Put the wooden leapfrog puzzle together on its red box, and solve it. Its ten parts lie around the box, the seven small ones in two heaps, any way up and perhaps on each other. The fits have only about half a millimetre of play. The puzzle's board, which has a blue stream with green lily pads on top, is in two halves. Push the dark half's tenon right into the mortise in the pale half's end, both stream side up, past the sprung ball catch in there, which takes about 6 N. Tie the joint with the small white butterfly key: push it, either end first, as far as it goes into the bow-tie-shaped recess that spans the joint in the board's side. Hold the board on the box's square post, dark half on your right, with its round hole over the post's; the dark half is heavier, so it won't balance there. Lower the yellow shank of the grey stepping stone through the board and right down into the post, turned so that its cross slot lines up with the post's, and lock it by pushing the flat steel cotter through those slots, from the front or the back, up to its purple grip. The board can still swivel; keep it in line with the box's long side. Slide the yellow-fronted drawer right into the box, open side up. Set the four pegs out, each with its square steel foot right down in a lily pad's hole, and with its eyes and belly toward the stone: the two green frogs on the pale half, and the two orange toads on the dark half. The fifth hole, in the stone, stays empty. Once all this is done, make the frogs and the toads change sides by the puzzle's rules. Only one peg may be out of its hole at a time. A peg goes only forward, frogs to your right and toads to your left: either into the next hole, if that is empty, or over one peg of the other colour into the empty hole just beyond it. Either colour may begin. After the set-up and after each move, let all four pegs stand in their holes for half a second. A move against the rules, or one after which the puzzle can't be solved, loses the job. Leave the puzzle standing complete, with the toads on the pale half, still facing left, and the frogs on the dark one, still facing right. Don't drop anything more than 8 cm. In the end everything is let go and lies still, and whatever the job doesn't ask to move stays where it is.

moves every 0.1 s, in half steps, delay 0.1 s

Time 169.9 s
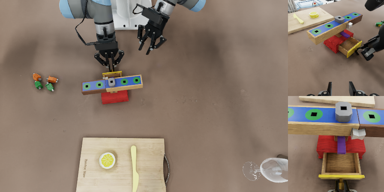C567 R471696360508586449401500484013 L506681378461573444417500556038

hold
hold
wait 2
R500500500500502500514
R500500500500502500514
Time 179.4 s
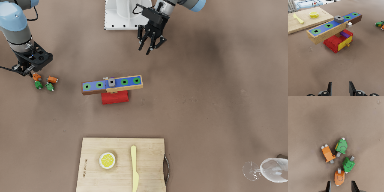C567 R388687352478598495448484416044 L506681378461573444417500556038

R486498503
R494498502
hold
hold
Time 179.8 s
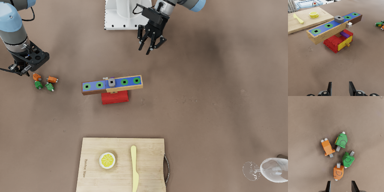C567 R386687353478598497450486415044 L506681378461573444417500556038

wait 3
R502512498500500502500
R502520500
R502528500500500504500
R502530500
R500530500
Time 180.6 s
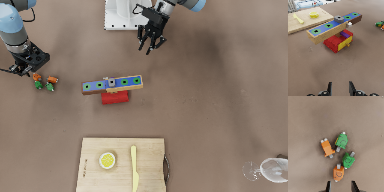C567 R386688352478597497450486414044 L506681378461573444417500556038

R500530500500500504500
R498528500
R498526500
R498522502
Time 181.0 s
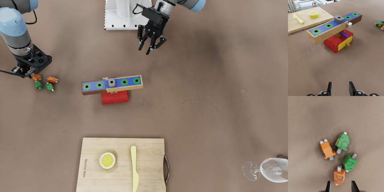C567 R386691352477597497450485414044 L506681378461573444417500556038

R498520502
R498518502
R498518500
R500514500
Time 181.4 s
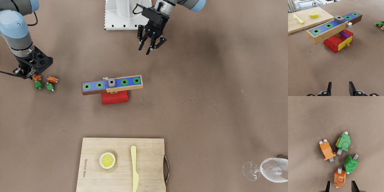C567 R386694352476597497450485414044 L506681378461573444417500556038

R500514500
R498514500
R498514502
R498512502
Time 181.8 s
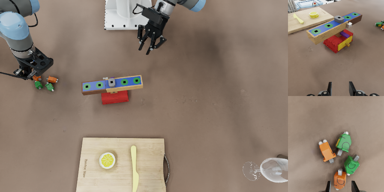C567 R385695352476597497450485414044 L506681378461573444417500556038

R498512502
R498512502
R498512502
R498512500
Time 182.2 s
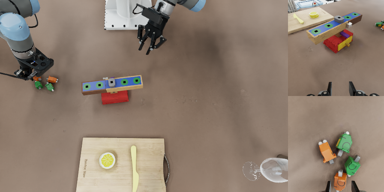C567 R385696352476597497450485414044 L506681378461573444417500556038

R498510500
R498510500
R498510500
R498510502
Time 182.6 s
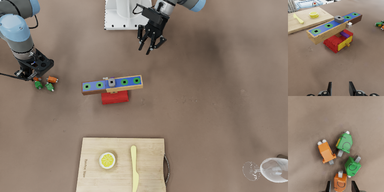C567 R385697352476597497450485414044 L506681378461573444417500556038

R498510502
R498512502
R498510502
R498508502
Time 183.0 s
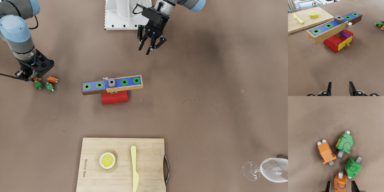C567 R385698352476597497450485414044 L506681378461573444417500556038

R498506502
R498504502
hold
hold
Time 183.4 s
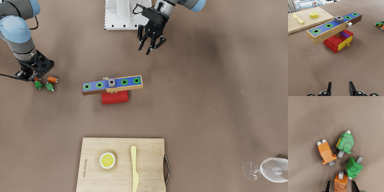C567 R385699352476597497450485414044 L506681378461573444417500556038

hold
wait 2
R500500500500498502460
R500500498500498502460
R500500498500500502460
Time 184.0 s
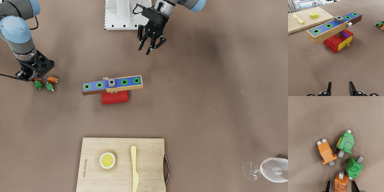C567 R384699352476597497451485414044 L506681378461573444417500556038

hold
R502498500500500500466
R502500500500500500475
R502500500500500498475
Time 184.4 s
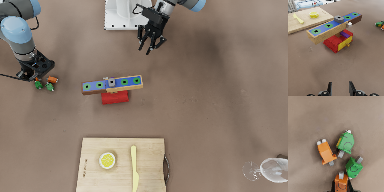C567 R385699352475597497451485414026 L506681378461573444417500556038

R502500500500500498475
hold
hold
hold
hold
